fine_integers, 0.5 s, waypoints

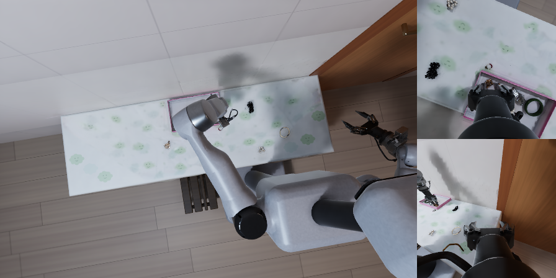R 288 -438 231, 71 33 -62, 40 -92 -3, 88. L 422 219 27, -1 1 -100, -38 93 1, 30. Camera 212 297 1284, 8 -2 -100, -17 -99 0
28801,-43778,23075,-26018,-5170,-12558,8780,42207,21888,2674,6016,-30765,-105,3027

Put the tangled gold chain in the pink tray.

28801,-43778,23075,-26018,-5170,-12558,8780,42404,21855,1674,5908,-30858,-62,4220
